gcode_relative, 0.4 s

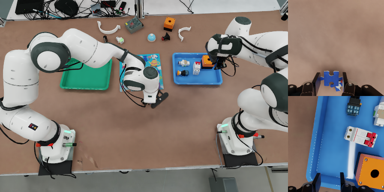R 370 -449 152, 0 0 -100, 99 14 0, 36. L 202 -37 27, 0 -1 -100, -62 79 -1, 41. Camera -233 9 1076, 41 0 -91, -4 -100 -1

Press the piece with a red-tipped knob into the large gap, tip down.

T1 G91 G1 X0.0 Y0.0 Z0.0 A0.0 B0.0 C0.0 S36.3
T2 G91 G1 X53.5 Y26.0 Z6.2 A0.0 B-0.2 C16.1 S29.9
